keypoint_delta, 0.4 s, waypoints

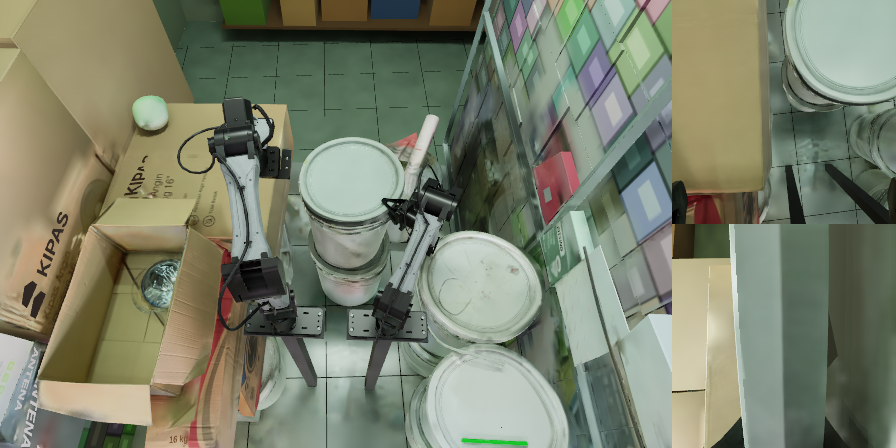R 138 1153 735, -75 9 65, 7 100 -6, 19. L -186 780 601, 5 89 46, 100 -2 -7, 98. Camera 2060, -2 87 50, 100 2 0

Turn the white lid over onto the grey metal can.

R499504499506509504505498503 L500500500
